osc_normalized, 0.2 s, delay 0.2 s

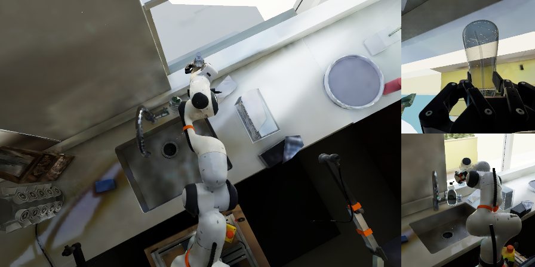R 865 -405 205, 71 -32 -63, 42 91 1, 45. Camera 384 -181 1332, 13 -6 -99, -44 -90 0

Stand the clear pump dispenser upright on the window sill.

[0.000, 0.000, 0.000, 0.000, 0.000, 0.000, 0.88]
